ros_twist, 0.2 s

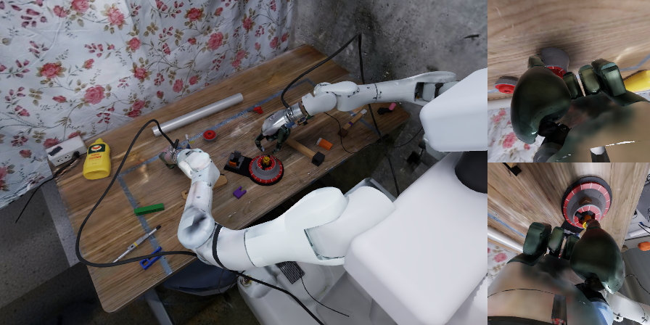R 456 -13 108, -27 41 -87, -84 -55 1, 33, tips 41 -135 244, 42 -178 244, 37 -138 147, 59 -137 142, 72 -143 123. L 675 246 23, 10 -24 -97, 88 48 -2, 62, tips -39 137 233, -38 214 231, -9 153 138, 12 156 132, 27 165 118. Camera -57 482 1002, 47 -35 -81, -59 -80 0

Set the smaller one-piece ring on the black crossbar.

right_twist: {linear: {x: 0.000, y: 0.000, z: 0.000}, angular: {x: 0.00, y: 0.00, z: 0.00}}
right_gripper: {position: 0.035}
right_thumb: {thumb_x: 0.000, thumb_y: 0.000, thumb_z: 0.000}
right_index: {index_x: 0.000, index_y: 0.000, index_z: 0.000}
right_middle: {middle_x: 0.000, middle_y: 0.000, middle_z: 0.000}
right_ring: {ring_x: 0.000, ring_y: 0.000, ring_z: 0.000}
right_little: {little_x: 0.000, little_y: 0.000, little_z: 0.000}
left_twist: {linear: {x: -0.002, y: -0.001, z: 0.033}, angular: {x: 0.00, y: 0.00, z: 0.00}}
left_gripper: {position: 0.019}
left_thumb: {thumb_x: 0.000, thumb_y: 0.000, thumb_z: 0.000}
left_index: {index_x: 0.000, index_y: 0.000, index_z: 0.000}
left_middle: {middle_x: 0.000, middle_y: 0.000, middle_z: 0.000}
left_ring: {ring_x: 0.000, ring_y: 0.000, ring_z: 0.000}
left_little: {little_x: 0.000, little_y: 0.000, little_z: 0.000}
